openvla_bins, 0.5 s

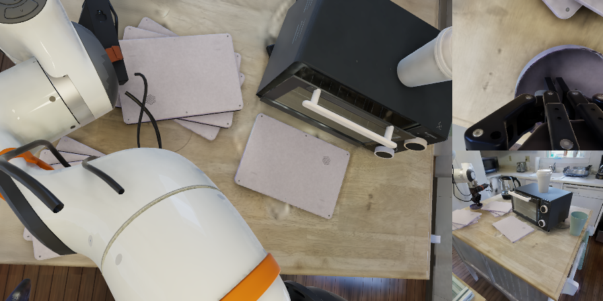R -311 -129 671, -27 9 96, 28 96 -1, 8. Camera 735, 26 -8 -96

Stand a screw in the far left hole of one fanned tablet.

128 128 129 128 128 128 24
